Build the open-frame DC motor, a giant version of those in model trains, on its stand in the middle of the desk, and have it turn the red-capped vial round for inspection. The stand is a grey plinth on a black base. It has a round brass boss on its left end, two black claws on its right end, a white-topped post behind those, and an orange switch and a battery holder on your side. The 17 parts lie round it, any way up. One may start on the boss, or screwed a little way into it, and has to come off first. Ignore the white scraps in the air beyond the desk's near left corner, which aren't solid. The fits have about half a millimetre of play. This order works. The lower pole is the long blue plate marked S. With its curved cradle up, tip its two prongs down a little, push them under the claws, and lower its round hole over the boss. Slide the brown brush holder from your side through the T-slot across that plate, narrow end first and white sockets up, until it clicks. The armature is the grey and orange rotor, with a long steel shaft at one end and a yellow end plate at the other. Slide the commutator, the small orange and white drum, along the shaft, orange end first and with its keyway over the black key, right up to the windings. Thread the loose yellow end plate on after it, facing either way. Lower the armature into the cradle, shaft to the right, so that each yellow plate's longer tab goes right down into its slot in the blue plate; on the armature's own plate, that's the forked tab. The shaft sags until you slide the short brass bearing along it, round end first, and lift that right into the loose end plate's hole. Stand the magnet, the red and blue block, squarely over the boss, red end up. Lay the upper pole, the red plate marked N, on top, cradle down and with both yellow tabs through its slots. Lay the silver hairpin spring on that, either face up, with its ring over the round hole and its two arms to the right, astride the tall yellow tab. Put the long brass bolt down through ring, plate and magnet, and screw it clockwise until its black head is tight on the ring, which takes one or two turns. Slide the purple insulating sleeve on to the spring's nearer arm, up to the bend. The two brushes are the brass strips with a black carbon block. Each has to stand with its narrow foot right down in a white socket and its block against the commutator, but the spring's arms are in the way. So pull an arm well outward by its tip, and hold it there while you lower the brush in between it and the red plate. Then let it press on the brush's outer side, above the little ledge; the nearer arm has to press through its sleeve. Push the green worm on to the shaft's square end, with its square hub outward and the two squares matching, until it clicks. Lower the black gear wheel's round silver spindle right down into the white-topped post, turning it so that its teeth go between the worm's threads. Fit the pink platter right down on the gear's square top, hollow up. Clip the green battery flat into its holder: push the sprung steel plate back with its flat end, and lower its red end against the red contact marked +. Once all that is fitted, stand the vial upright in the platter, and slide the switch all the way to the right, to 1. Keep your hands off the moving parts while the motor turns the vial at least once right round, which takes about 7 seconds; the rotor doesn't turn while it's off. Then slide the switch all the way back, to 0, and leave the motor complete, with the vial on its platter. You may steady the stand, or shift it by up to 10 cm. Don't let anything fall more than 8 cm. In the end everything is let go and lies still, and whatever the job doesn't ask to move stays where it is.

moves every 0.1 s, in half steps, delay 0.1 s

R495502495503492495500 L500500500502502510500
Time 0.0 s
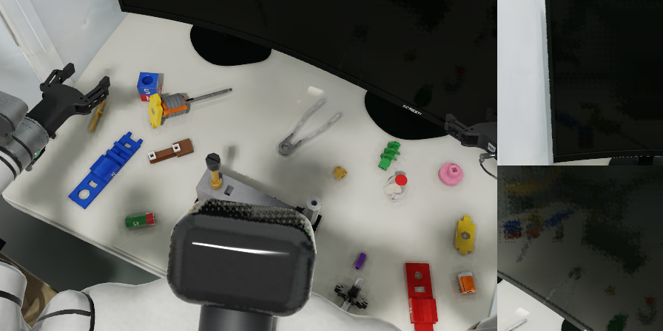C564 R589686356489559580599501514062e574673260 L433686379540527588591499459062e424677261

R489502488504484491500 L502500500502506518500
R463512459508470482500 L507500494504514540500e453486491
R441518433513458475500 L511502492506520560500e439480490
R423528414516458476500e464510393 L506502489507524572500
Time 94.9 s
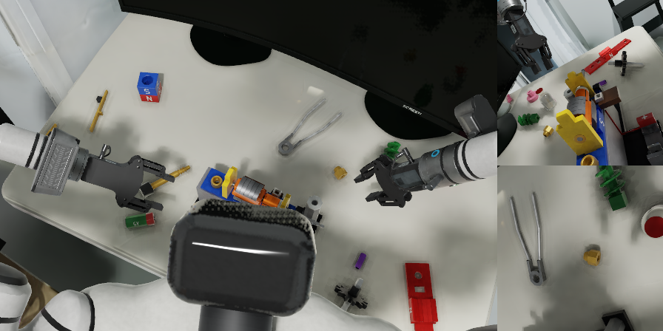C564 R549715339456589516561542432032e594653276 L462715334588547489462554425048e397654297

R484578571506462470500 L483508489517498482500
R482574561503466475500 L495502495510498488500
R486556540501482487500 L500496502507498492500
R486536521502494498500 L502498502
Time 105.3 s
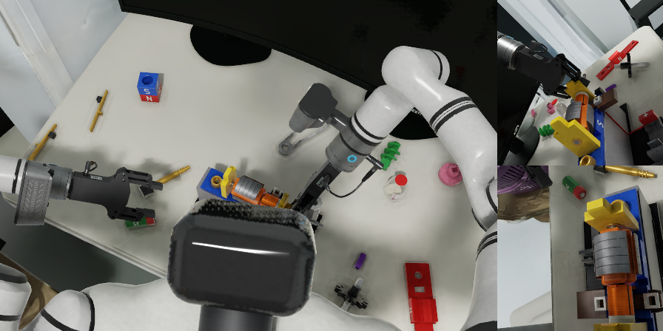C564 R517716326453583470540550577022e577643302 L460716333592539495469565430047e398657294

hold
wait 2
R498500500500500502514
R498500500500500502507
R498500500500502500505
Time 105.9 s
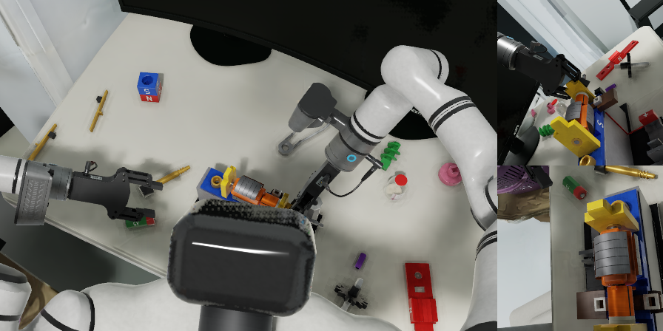C564 R517716326453583471539550577030e576643302 L460716333592539495469565430047e398657294

hold
hold
hold
hold
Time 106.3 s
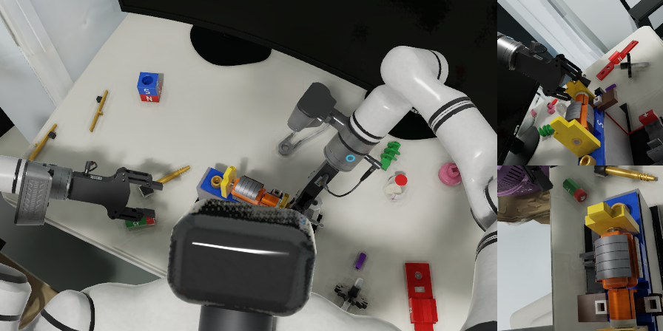C564 R517716326453583471540550577029e577642302 L460716333592539495469565430047e397657293

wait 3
R509486504 L500500502502500502500
R516474509 L500502502507500505500
R531454512503504504500 L496502511517498513500
R545442511503506505500 L494504520524498517500
R548468496507516513500 L486506542536500527500
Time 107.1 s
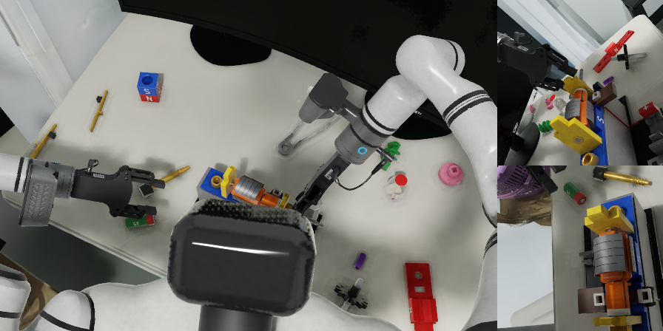C564 R523708328451583472541550577029e583642298 L460716335589546500464570438047e394656289

R541494479510526520500 L486506558544500536500
R540514467509530523500 L483502577547502541500
R536516468509530523500 L479504584546504544500
R532518467509530523500 L481502594546508546500
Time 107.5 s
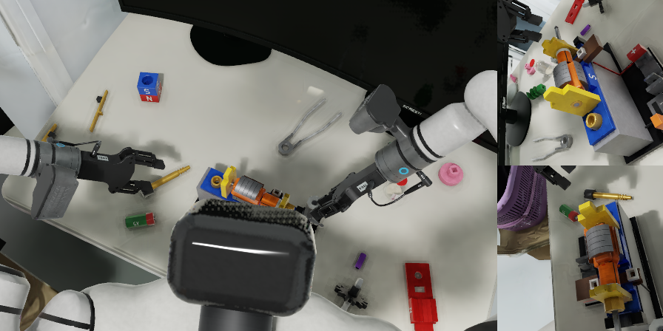C564 R530708323435575489546550573029e596647281 L457717350573566516443573462047e390653286

R532520467507530525500 L484500599545512548500
R530520467507530525500 L485498605541514551500
R526520468508530527500 L484496608539514551500
R522516469508528529500e475542397 L486494611538518553500e532482575
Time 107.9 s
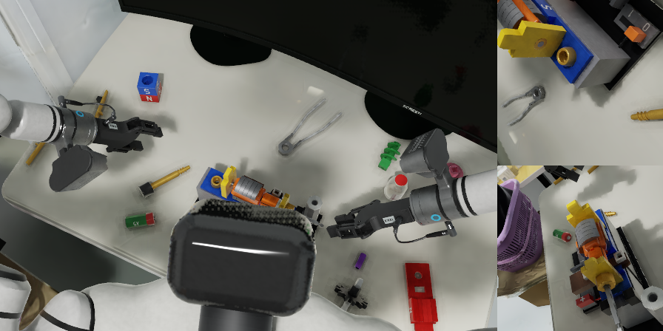C564 R536712316423563508551554567029e599655258 L453719370548581532417555486047e392648296

R523516471506530529500e465538409 L486494611534518554500e547484580
R515512472506528529500 L494498609527520554500
R514510479506526529500 L494502609524520556500
R508502488505520523500 L499506602520516547500
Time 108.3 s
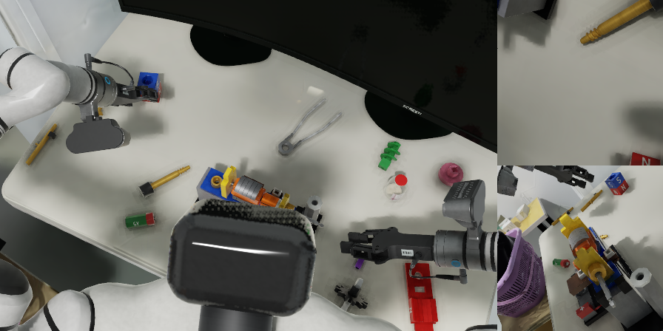C564 R541716311415546527552560561029e594661243 L448720393518588545402517505047e402644311

R501498496501514516500 L506514589514514538500
R498496500502506508500 L507518556506510521500
L518514529503506504500
R498496502 L510512508
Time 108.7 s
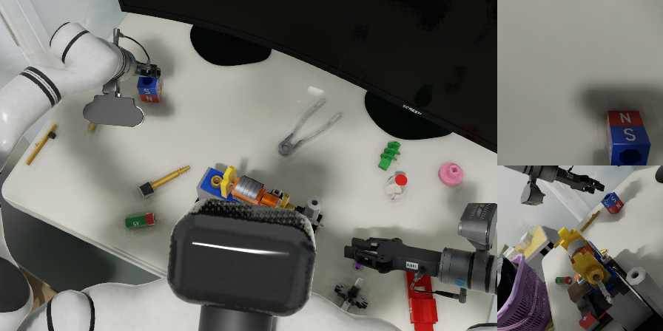C564 R541716310414540532552563558029e591663240 L447723406505587550401500512047e413642320

R498496502 L508504500
R498498502 L508500500
L508500500
L508498500
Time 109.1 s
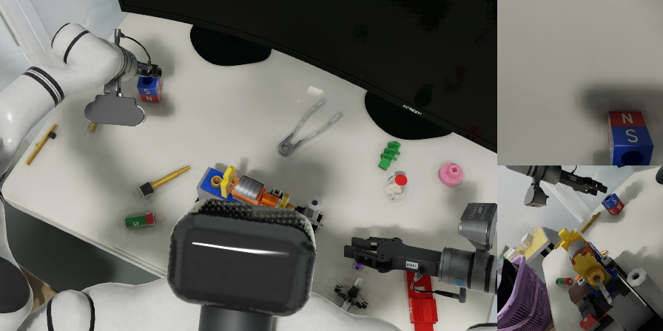C564 R541716310414540532551563558029e591663240 L447723406506587550401500512047e414643320

L506498499
L504500499
hold
hold
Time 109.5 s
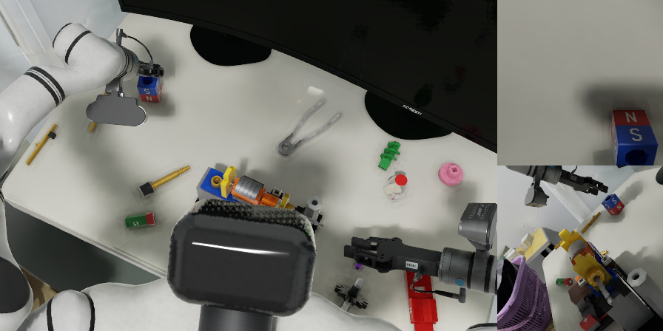C564 R541715311414540532551563558029e591663240 L448723406506587550401500512047e415643320

hold
L499522494
L498538492
L500538488
L504528497
L503526504
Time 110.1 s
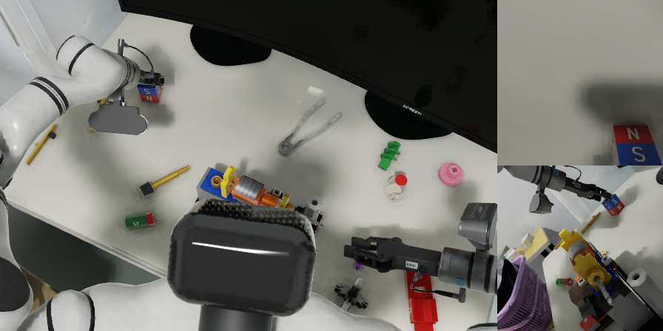C564 R541715311414540532551563558029e591663240 L448730405506587550401500512047e416646319

L503522505
L507510505
L507508505
L506510507
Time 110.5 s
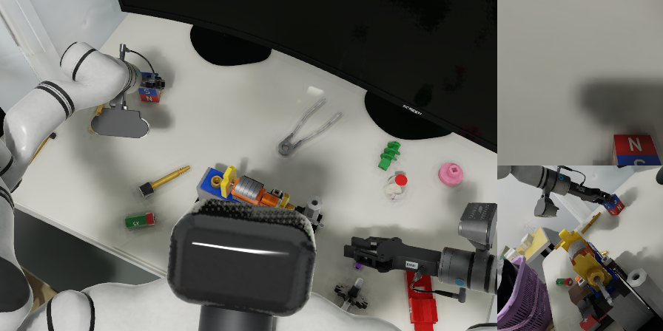C564 R541715311414540532551563558029e591663240 L448733406506587550401500512047e418647319

L506512507
L508512509
L508508507
L509502504
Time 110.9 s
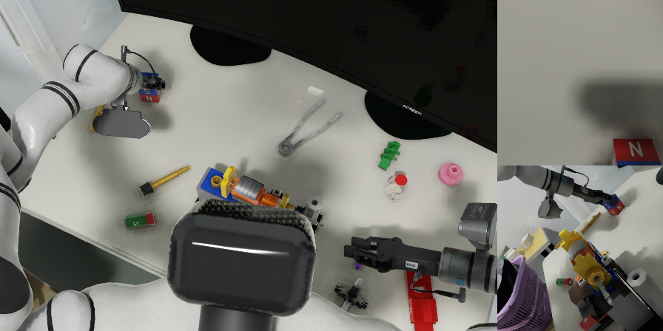C564 R541715311414540532551563558029e591663240 L448736407506587549401500512047e420648320

L505498503
L504496501
L504496501
hold
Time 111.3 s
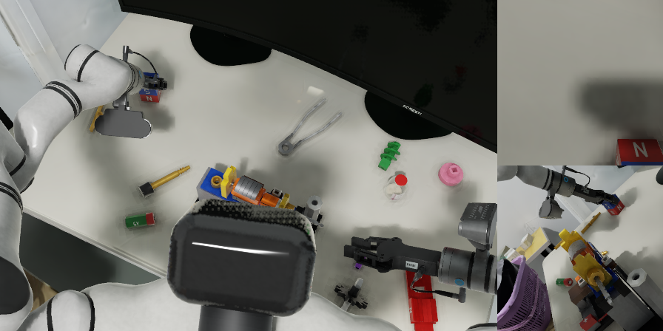C564 R541715311414540532551563558029e591663240 L449736407506587550401500512047e421648320

hold
hold
L498500500502500502460
L498500500502500502460
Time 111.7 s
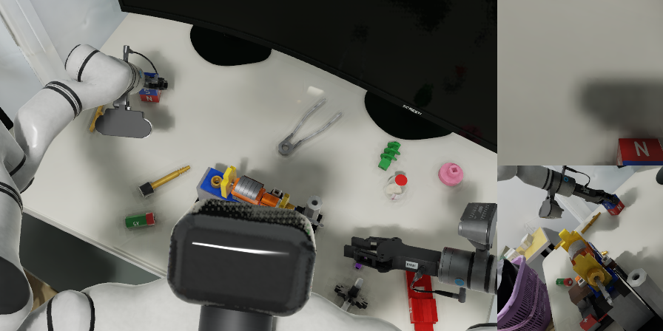C564 R541715311414540532551563558029e591663240 L449735407506586550401500512039e421648320

L500502498500500500461
L498502498500500500461
L498502498500498500461
hold
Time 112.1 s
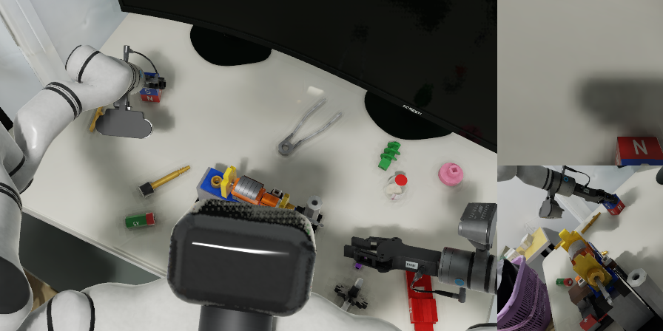C564 R541715311414540532551563558029e591663240 L449736407506586550401500512039e421648320

hold
hold
hold
R491488504499496504500 L500486500
R479476506497494507500 L500472500
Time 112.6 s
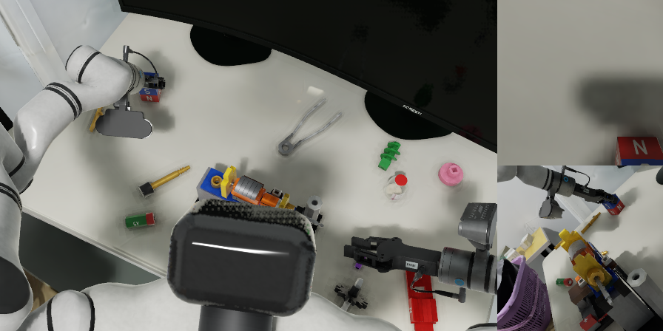C564 R541715311414539532550564558029e591663241 L449735407506587550401500511039e419647319

R453452518498490509507 L504448491502498498490
R430432525496488511507 L508434478503496493490
R411422535497488513510 L508436461504488479490
R403422536499486513507 L505446448505478466490
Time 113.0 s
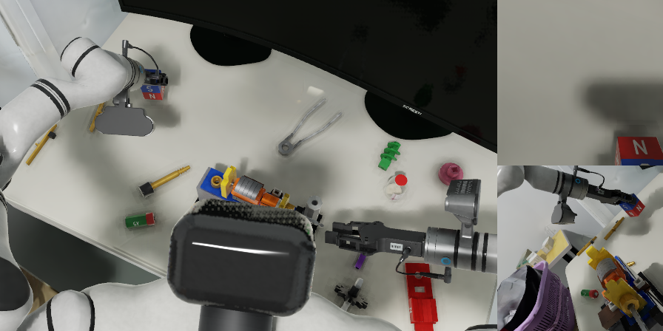C564 R528702316409533524541570559037e591664247 L452724401511585551401509507039e411647315

R396424538499486513509 L508450429503472454490
R392428541497486513506e466524570 L512448420502470449490
R388436542497486513509e454524581 L515448413496470444490
R382440541499484515507 L520448408494470440490
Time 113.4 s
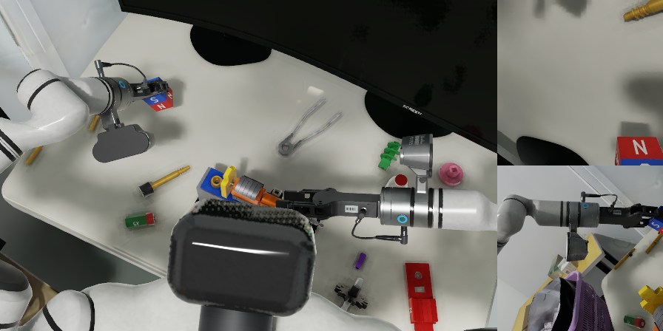C564 R506688324404525514528575560047e586667260 L457713385531577555411544487039e397651298

R388454540497482515500 L524448407491470437490
R394466538495482515500 L526452407487472437490
R427478523496488511500 L528452408483474436490
R461488508497492507500 L528450408482476434490
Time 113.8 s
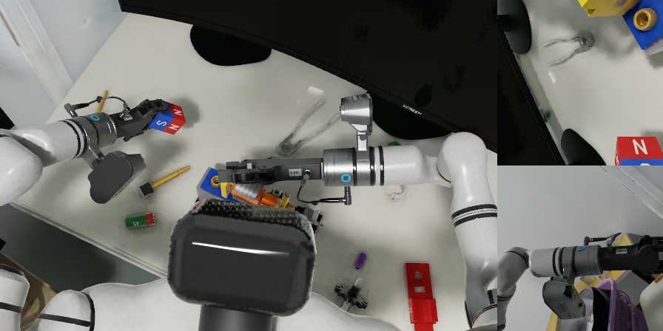C564 R486680331401515503514579560051e577667275 L463703365552564557444576467039e390655274

R488498502 L523452415479480437490
R496498501 L521454422477482439490
L520454428475484440490e517494407
L520456428471486439490
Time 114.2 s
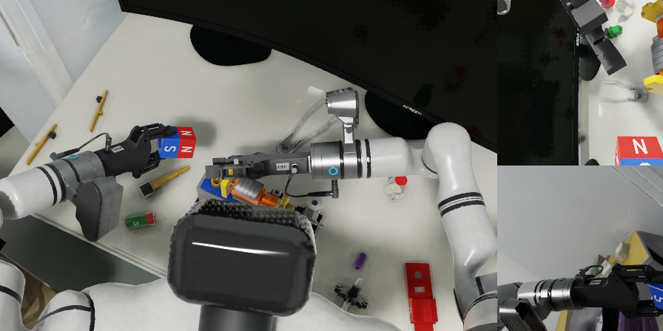C564 R485680332401514502513579559051e575667278 L468694348570546555484585449039e391654253

L521456432467488437490
L519458435464492436490
Re511492504 L516464450465496442490
Re513492503 L513470463468498445490
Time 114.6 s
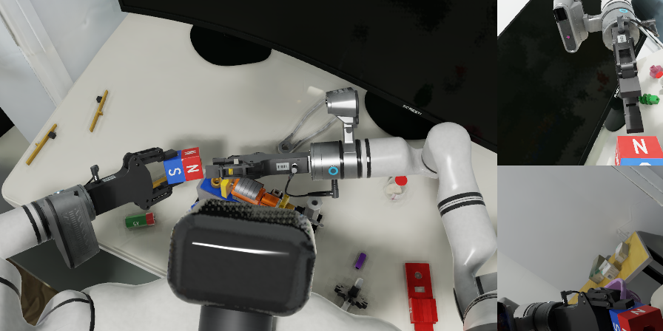C564 R485680331401514501512579560051e576667278 L472686334583526549521567429039e397655241

R503502504 L506480480478500464490
L503488493487500476490
L502492500494500489490e509510504
L502494502
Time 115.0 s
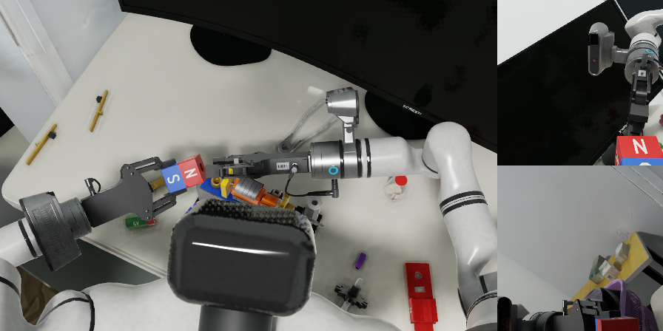C564 R485680332401514502513579560051e577666278 L473684331587516547533553422039e399657240

L501496504
L499498504
L498498502
L500496502
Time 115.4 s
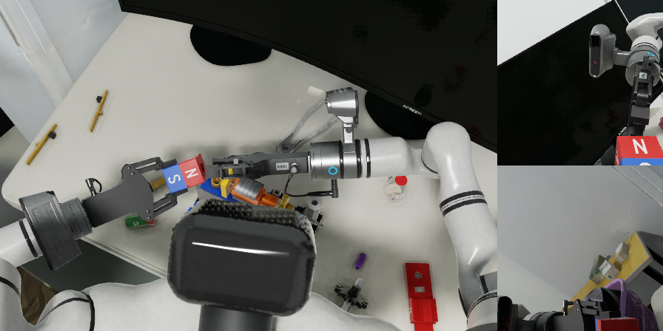C564 R485680332401514502512579559051e577666278 L473684331587515547533553422039e400658240

hold
hold
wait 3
R485502499500496502500
R475504499499494504500
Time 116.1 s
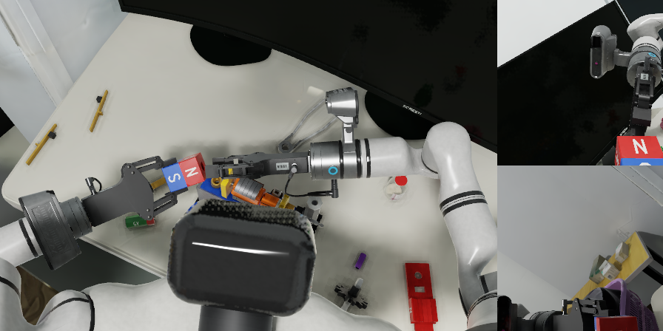C564 R484681332401514501512579560051e576666279 L473684331587515547533553422039e400658240

R474500495497494505500
R479500496
R481500496
R481502498
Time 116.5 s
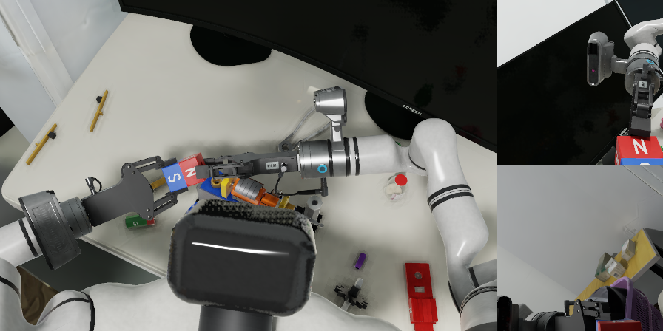C564 R480681332401512499509580559051e574666281 L473684331587515547533553422039e400658240

R489500498
R489500498
R487502499e507496503
R485502497e507494503
